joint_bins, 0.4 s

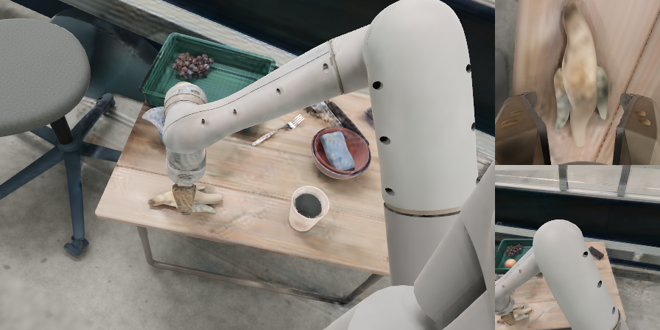R joints 32 45 57 97 -43 61 2, 386 304 45, 1 0 -100, 97 24 1, 103. Camera -64 182 859, 57 -1 -82, 16 -98 12

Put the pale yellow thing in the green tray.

130 136 125 128 121 123 132 169
